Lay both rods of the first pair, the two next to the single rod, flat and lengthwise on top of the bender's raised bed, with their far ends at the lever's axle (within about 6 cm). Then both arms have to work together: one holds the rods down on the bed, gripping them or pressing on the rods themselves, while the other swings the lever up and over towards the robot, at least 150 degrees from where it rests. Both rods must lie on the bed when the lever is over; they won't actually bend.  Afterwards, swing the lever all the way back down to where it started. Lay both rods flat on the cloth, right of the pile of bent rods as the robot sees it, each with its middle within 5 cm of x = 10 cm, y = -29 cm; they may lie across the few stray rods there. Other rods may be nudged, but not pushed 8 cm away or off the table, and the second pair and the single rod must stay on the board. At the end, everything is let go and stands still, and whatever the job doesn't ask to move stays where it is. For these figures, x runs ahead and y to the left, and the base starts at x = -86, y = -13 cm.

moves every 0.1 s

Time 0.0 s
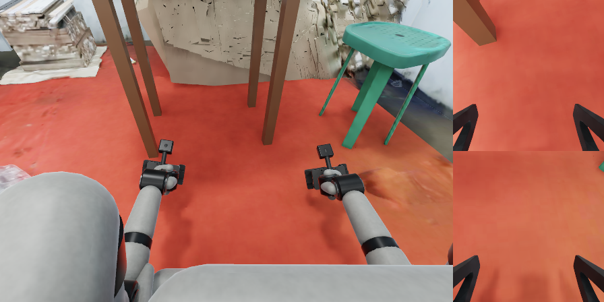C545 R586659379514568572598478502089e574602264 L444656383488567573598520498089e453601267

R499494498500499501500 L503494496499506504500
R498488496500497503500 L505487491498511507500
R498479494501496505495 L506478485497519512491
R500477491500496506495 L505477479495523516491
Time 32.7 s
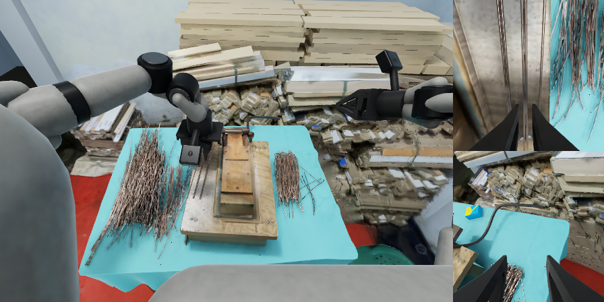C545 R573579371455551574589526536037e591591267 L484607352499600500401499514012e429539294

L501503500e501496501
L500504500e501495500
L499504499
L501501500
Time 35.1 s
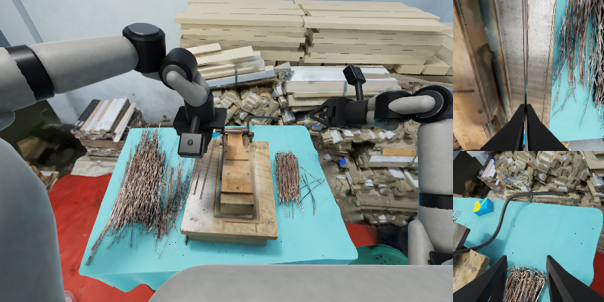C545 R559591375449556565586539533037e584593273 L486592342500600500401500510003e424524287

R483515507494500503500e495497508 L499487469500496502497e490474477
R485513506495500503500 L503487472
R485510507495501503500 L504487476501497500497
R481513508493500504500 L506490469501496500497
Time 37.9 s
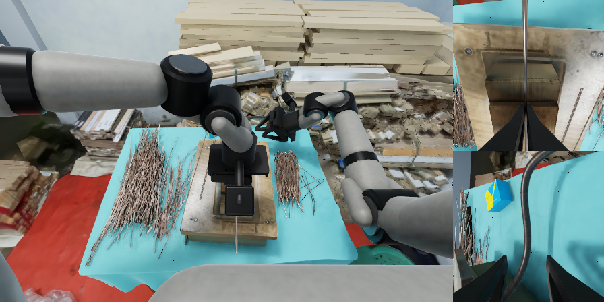C545 R526615387429561534567573508037e565582295 L504594317499600501400499503003e426516283

R503500501
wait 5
L500501499
hold
hold
hold
L500507499
L500507499
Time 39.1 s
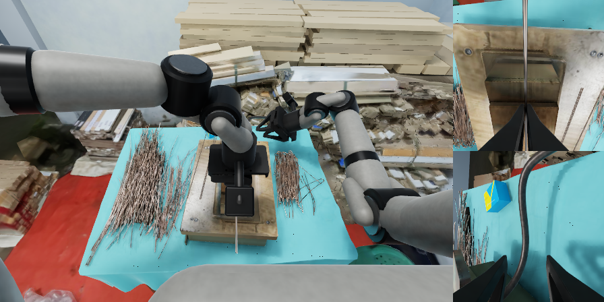C545 R526615387429562535568573508037e566582295 L504594317499600501400499503003e426515283

L500506500
L499503500
L499501500
L499499500
L499498500
L499498500
Le500504502
L499500500e500504502
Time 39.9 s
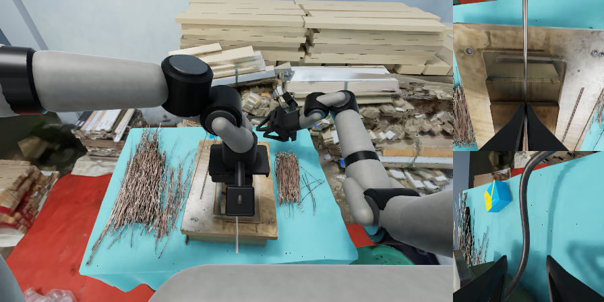C545 R526615387429562535568573508037e566581295 L504594317500600501400500503003e426516284

L499501500
L499501499
hold
R491507504
R483513508500499500500
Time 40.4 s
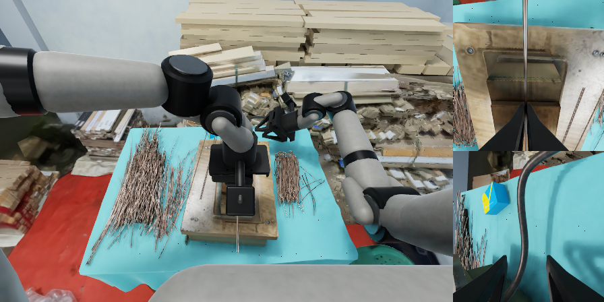C545 R524617389430562535568573507037e566581296 L504594317500600501400500503003e426516284

R484512505 L498500500
R489507506
R490505507
R487506504
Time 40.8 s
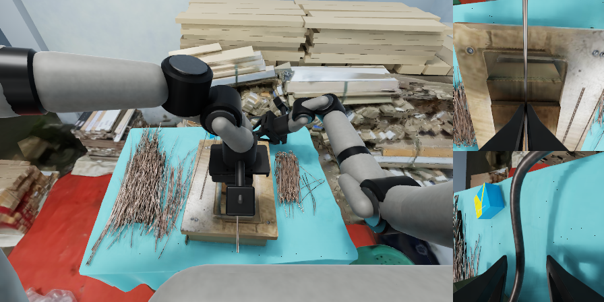C545 R521622391430563534569572507037e565578298 L504594317500600501400500503003e426516284

R489504503
R492501502
R493501502
R492502503
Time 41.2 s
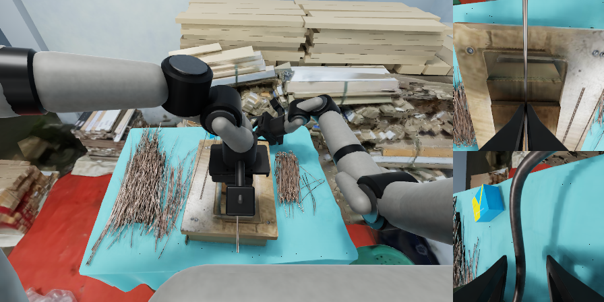C545 R518624392430563534569572507037e564576299 L504594317500600501400500503003e426516284

R491503502 L499501500
R492502502
R493500502
R494500501 L499502500
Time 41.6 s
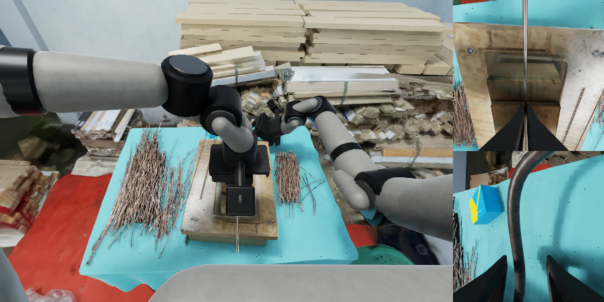C545 R517625393430563534569572507037e563575300 L504594317500600501400500503003e426516284

R495499501501499501495 L498502500
R496499500501499501495 L498502500
R497499500500499500492 L498502499
R498499500500499500492 L498501499
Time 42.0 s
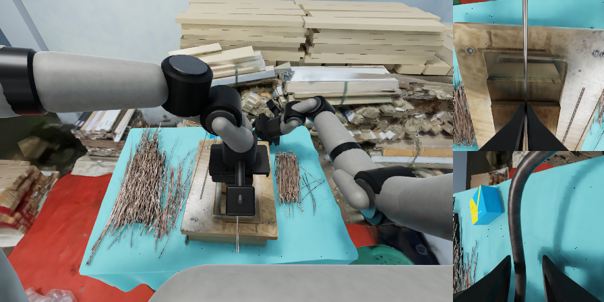C545 R516625393430563534568572507027e563575300 L504594317500600501400500503003e426516284

R497498500501499500492 L498501499
R496498500501499501492 L498501500
R497499500501499500492 L498501500
R498499500500500500492
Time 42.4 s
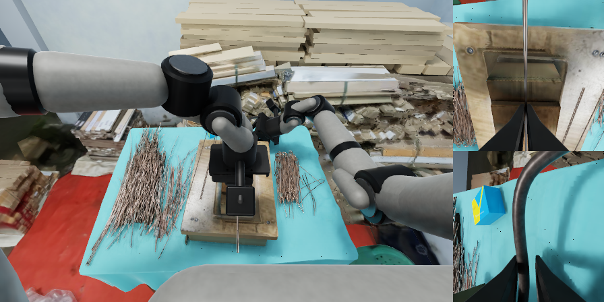C545 R516625393429562534568573508015e563574301 L504594317500600501400500503003e426516284

R499500499500500500493
R499500499500499500495
R499500499500499500495
R499500499500500500495
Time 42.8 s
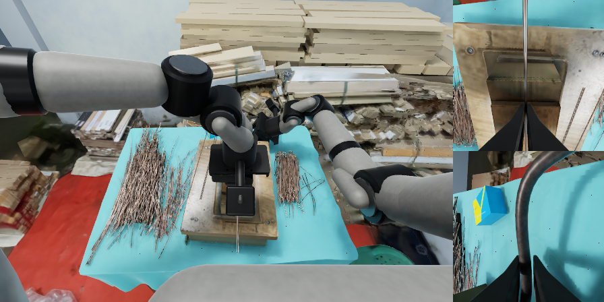C545 R515624393429562534568573509012e563574301 L504594317500600501400500503003e426516284

R499501499500500500495
R499500499500500500506 L499502500
L499502500
Re503498500 L498502499
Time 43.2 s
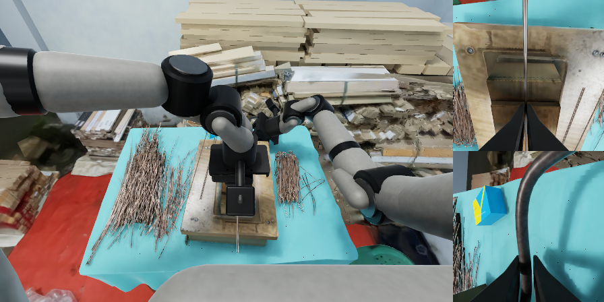C545 R515624393430562534568573508012e563574301 L504594317500600501400500503003e426516284

Re503497501 L498502499
L498502500
L498501500
L498501500
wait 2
L498500499
R499495505504499501500 L498500499
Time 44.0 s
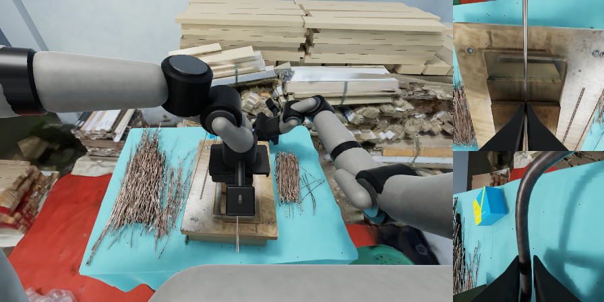C545 R515624393429562535568573509012e564574300 L504594317500600501400500503003e426516284

R500489511508499501500 L499500500
R501479518515499501500
R502470524521500500500
R503463524525500501500
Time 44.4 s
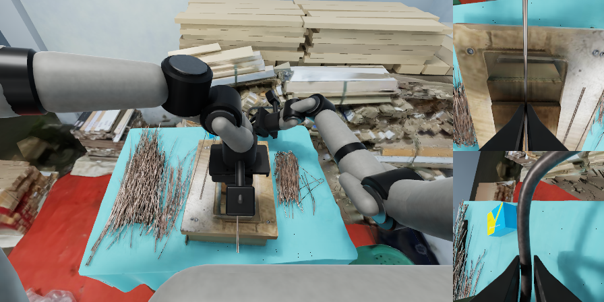C545 R515618398428554545568570524013e567576299 L504594317500600501400500503003e426516284

R503458523526500501500 L499501500
R503455519527499501500 L498502499
R503453515527498501500 L498501500
R503451510527498501500
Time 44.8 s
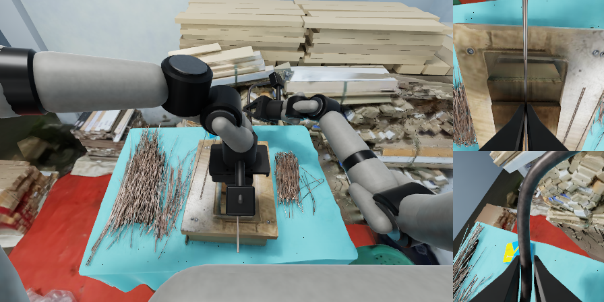C545 R515603405428535560567557548013e572580294 L504594317500600501400500503003e426516284

R503451506527498500500 L499501500
R502451501527498500500
R501451497527498500500 L499502499
R501452492527497500500 L498502499
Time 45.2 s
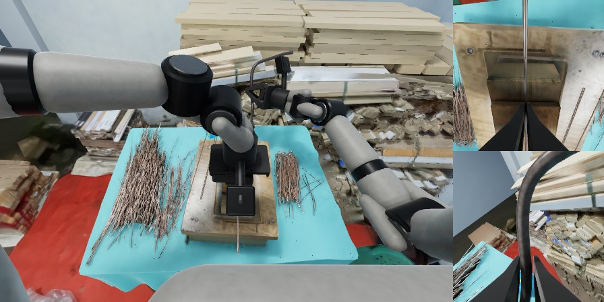C545 R516586405427512567566536566012e576583289 L504594317500600501400500503003e425516284

R500453488527497500500 L498502500
R500456483527497500500 L498502500
R500459480526498500500 L499502499
R500461476526498499500 L499502499
